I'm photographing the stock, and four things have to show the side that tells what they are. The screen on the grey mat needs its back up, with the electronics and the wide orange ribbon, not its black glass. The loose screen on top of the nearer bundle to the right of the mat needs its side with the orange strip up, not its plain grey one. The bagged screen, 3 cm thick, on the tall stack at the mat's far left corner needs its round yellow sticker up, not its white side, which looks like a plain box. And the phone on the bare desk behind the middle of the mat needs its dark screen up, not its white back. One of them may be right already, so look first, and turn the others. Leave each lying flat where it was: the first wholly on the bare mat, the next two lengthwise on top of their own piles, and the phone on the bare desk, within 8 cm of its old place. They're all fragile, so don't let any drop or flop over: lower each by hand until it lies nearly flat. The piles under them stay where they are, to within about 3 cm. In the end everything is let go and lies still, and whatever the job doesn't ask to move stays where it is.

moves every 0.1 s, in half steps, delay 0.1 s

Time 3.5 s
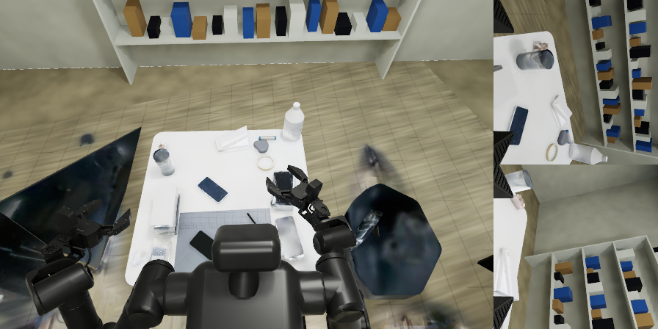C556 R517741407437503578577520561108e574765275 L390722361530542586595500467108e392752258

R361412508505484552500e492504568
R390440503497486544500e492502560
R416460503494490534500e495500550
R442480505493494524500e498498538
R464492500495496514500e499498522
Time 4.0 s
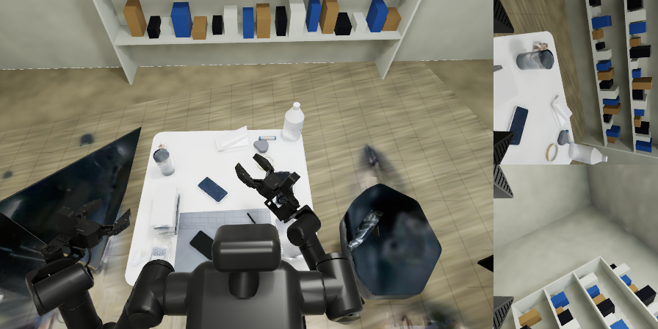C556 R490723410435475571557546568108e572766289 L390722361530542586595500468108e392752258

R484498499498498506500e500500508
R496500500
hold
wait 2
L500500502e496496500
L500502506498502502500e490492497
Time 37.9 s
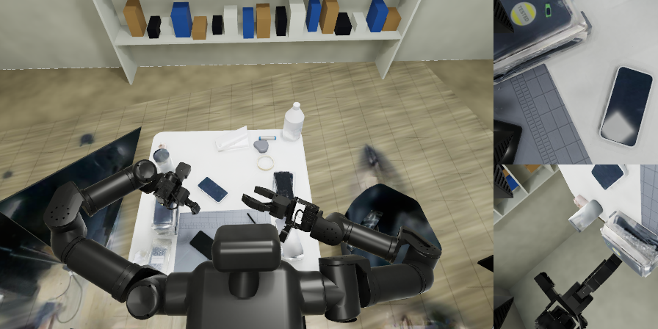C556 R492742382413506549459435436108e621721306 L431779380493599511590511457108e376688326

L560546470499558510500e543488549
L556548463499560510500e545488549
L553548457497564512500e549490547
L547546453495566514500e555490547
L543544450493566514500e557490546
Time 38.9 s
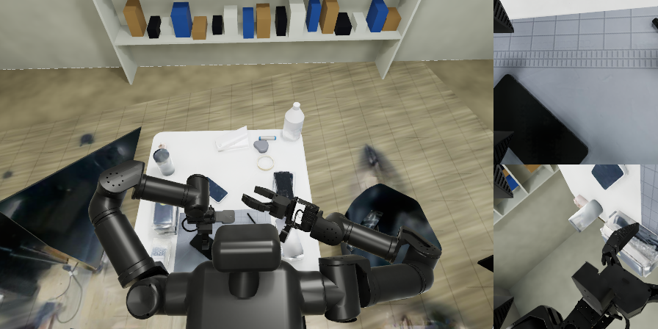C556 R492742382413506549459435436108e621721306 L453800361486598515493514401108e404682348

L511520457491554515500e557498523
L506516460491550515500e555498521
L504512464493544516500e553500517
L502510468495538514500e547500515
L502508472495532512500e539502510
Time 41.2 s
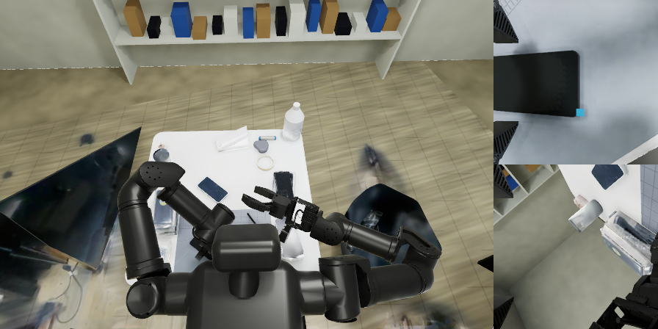C556 R492742382413506549459435436108e621721306 L455806349477596518440500420091e422682355

L496508500
L496508500
L498508500
L498510500
L498510500e492514502
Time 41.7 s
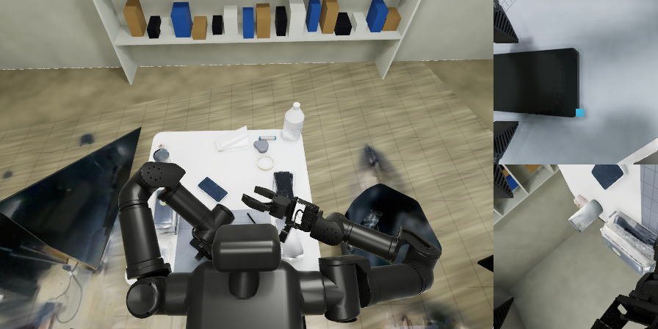C556 R492742382413506549459435436108e621721306 L454808349477596518440501420091e422684355

L498508500e492514500
L498504498498498500460
L500500498498498500460
L498500500500498500460
L496498498500500500460
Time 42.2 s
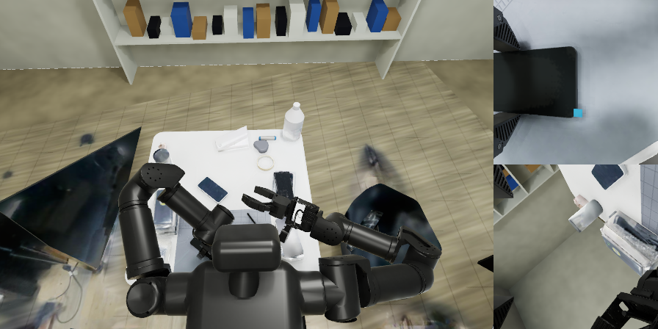C556 R492742382413506549459435436108e621721306 L454808349477596517440500420074e422685356

L496496500500500500460
L498496500500500500460
L498498502
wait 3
L498486506
L497474510
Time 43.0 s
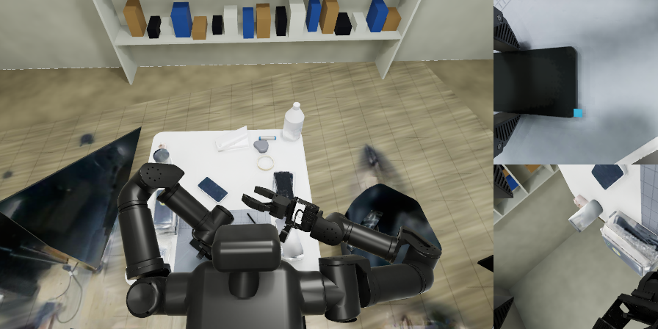C556 R492742382413506549459435436108e621721306 L454808349477596517440500420074e420684355

L502444530508496494490
L507418547519496487490
L512410563527496482490
L514414565527494480490
L516418567529494478490
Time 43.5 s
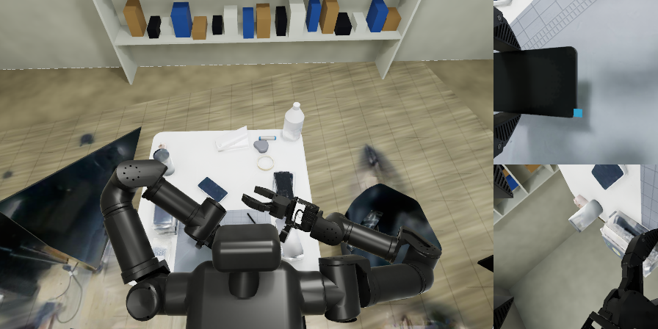C556 R492742382413506549459435436108e621721306 L455790360487594531444519419074e410672349

L520418571529494478490
L522420569529494478490e464458462
L526420572529494478490e472462466
L530420570529494480490
L534420566529494480490
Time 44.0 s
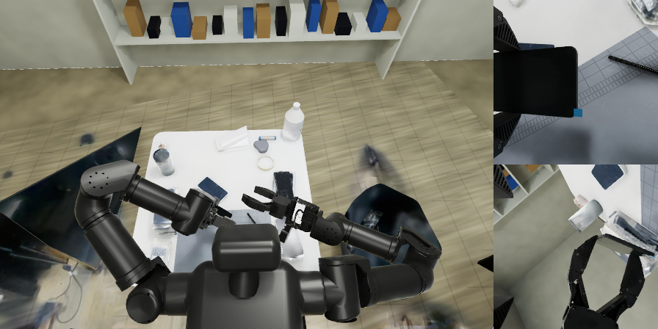C556 R492742382413506549459435436108e621721306 L460772376501585552454546424074e401665341

L542418561529494480490
L547418555527494480490
L557420544523496481490e518476499
L560420536521496483490e532464500
L555428525519498487490
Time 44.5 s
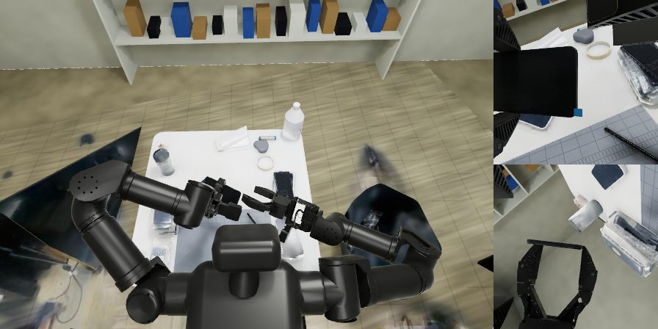C556 R492742382413506549459435436108e621721306 L473751390511569572468571437074e400662339

L545446513513498491490
L524474503506500496490
L512490505e510484495
Le504486494
hold
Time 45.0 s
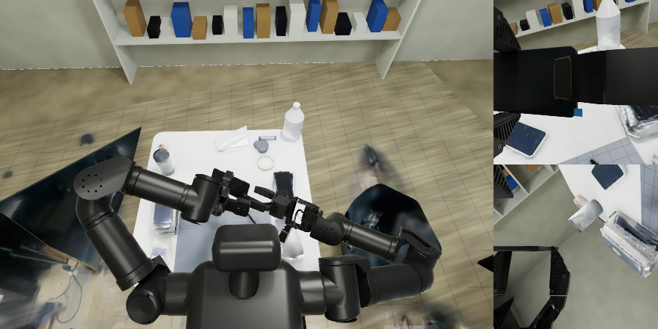C556 R492742382413506549459435436108e621721306 L479745391514564575471575441074e405658339

hold
hold
hold
R500500500500500500460
R500500500500500500460
R500500500500500500460
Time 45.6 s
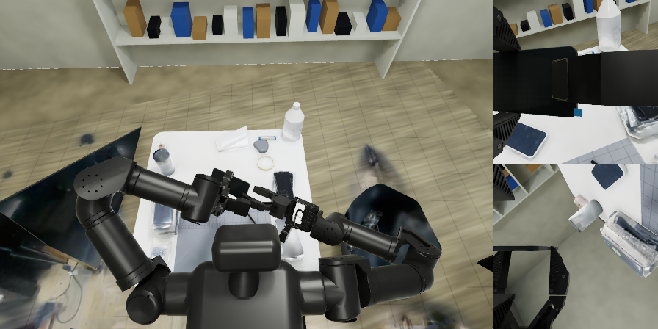C556 R492742382413506549459435436096e621721306 L479744391514564575472575441074e405658339

R500500500500500500460
R500500500500500500460
R500500500500500500460
R500500500500500500460
R500500500500500500465
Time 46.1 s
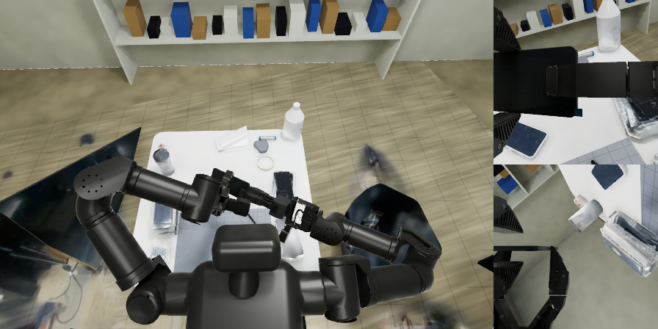C556 R492742382413506549459435436029e621721306 L479744391514564575472575441074e405658339

R500500500500500500477
R500500500500500500491
R500500502500500500494
R500500502500500500494
R500500502500500500494
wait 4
L500500500500500500535
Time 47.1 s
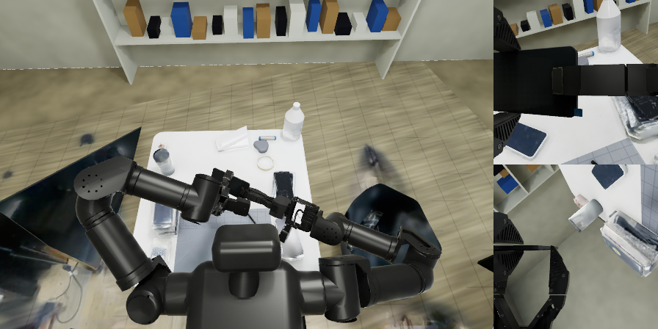C556 R492742382413506549460435436007e621721306 L479744391514564575472576441074e405658339

L500500500500500500535
L500500500500500500531
L500500500500500500516
L500500500500500500505
hold
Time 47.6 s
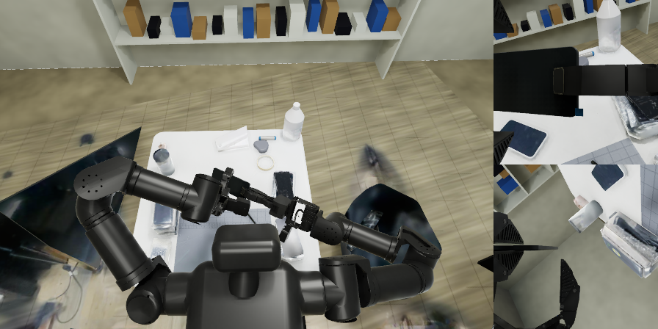C556 R492742382413507549459435436007e621721306 L479744391514564575472576441108e405658339

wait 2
R500500498461504524494
R500500498421506545494
R500502498409506553494
R500502500409506551494 Le505484490
R500502500409506551494 Le507480490
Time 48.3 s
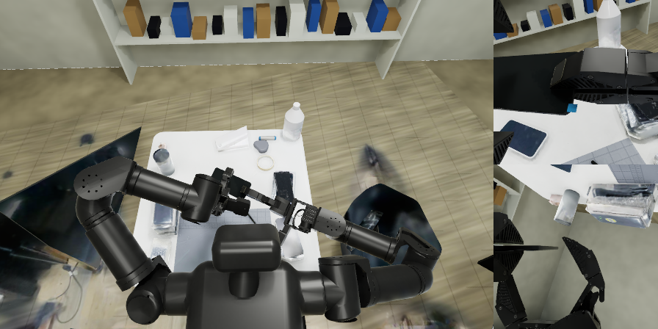C556 R492742382413506549488401491007e620722305 L479744391514564575472576441108e406657339

R500502498409506551494 L496498502
R502502498409506553494
R500504498409506553494
R500504500409506551494
R500504498409506551494
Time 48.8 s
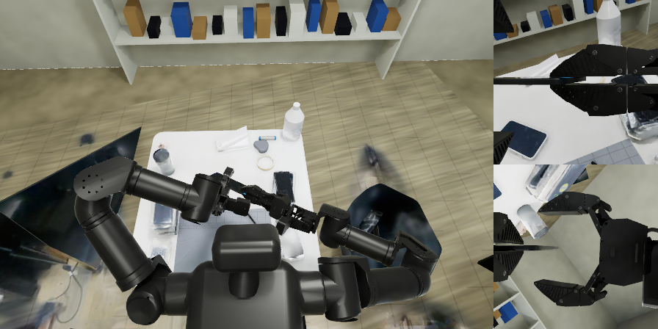C556 R492742383413506549533434567007e620725303 L479744391514564576472576441108e406655338

R500500496409506553494
R498502496409506553494 Le504490494
R498500496409506551494 Le504488494
R498500496409506551494
R498500496409506551494
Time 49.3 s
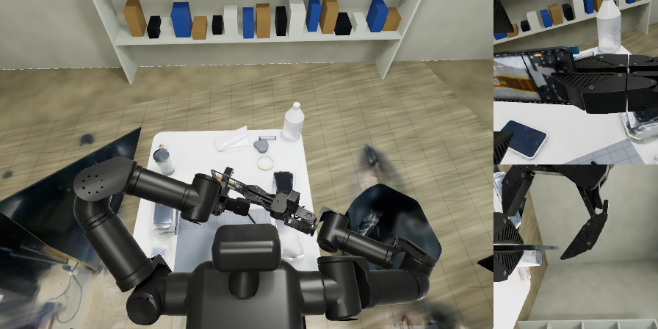C556 R492742383413506549550516585007e619727301 L479744391514564576472576441108e407654337

R498502498409506551494
R500502498448504529494
R500502498488500507494
hold
hold
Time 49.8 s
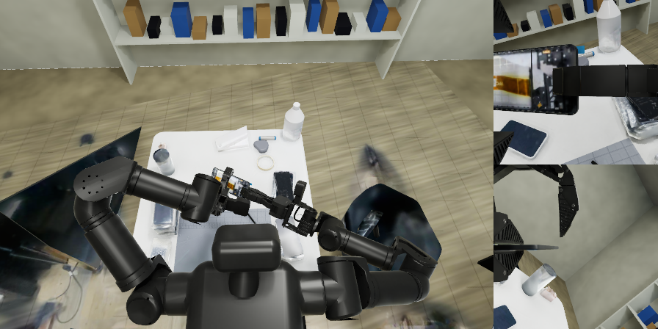C556 R492742382413506549540565564007e619727301 L479744391514564575472576441108e407654337

hold
L502502502500500500484
L504502504500500500484
L504502504500500500487
L502502502498500500460
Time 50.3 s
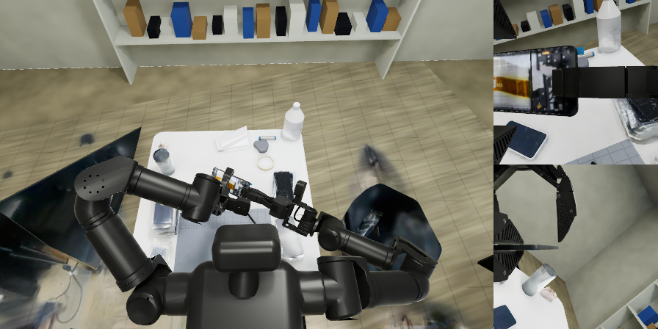C556 R492742382413506549540565564007e619727301 L479744392514564576472576441096e407654337

L500504500498500500460
L500502502500500500460
L500502502500500500460
L500502502500500500460
L500500502500500500460
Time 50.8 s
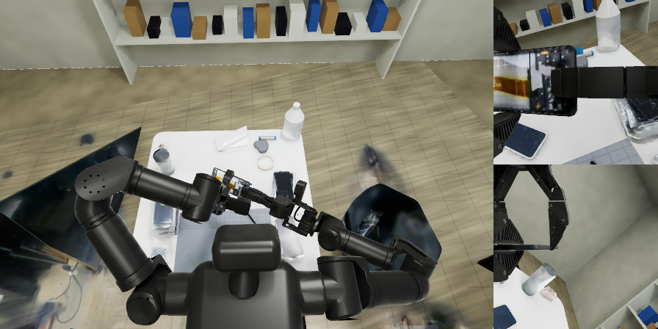C556 R492742382413506549540565564007e619727301 L479744392514565575471575441074e407654337

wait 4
R500500500500500500540
R500500500500500500540
R500500500500500500540
R500500500500500500540
R500500500500500500540
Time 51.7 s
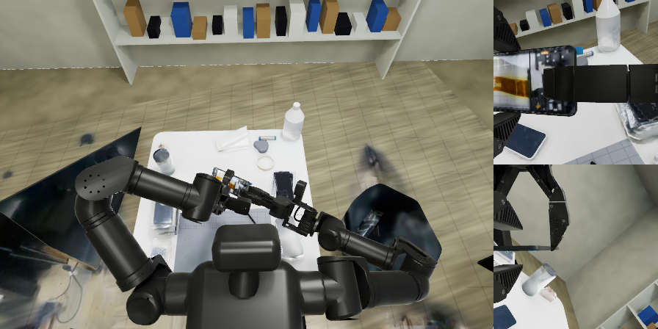C556 R492742382413506549540565564053e619727301 L479744392514565575471575441074e407654337

R500500500500500500540
R500500500500500500540
R500500500500500500527
R500500500500500500516
R500500500500500500506
